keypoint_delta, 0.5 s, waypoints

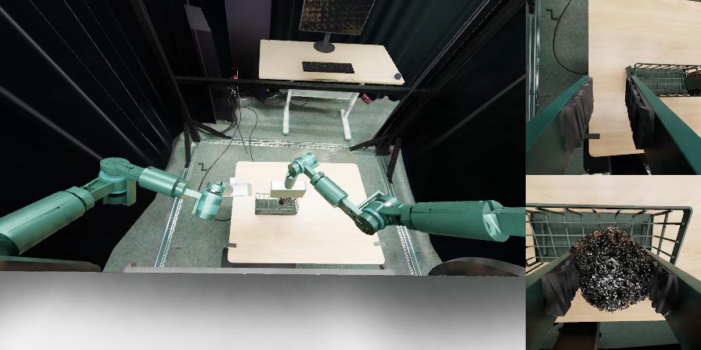R 126 847 328, 1 100 0, 100 -1 -1, 48. L -95 732 316, 9 93 36, 100 -9 1, 28. Base. Camera 987, 2 88 48, 100 -2 0

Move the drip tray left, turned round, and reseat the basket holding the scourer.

R497524501506500498497500496 L500500500504499501495500500 B500500500
